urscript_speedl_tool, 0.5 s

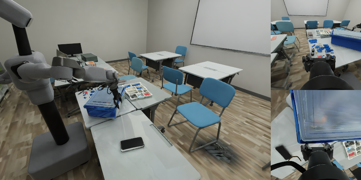R -138 637 869, 23 97 2, 14 -5 99, 88. L -707 614 1313, 79 58 20, 27 -4 -96, 88. Camera 754, 0 48 88, 100 0 0

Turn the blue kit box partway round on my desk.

speedl(in_tool([0.162, -0.051, -0.036, 0.09, 0.12, 0.48]), a=5) # right
rq_move(0) # right
speedl(in_tool([0.000, 0.000, 0.000, 0.00, 0.00, 0.00]), a=5) # left
rq_move(0) # left
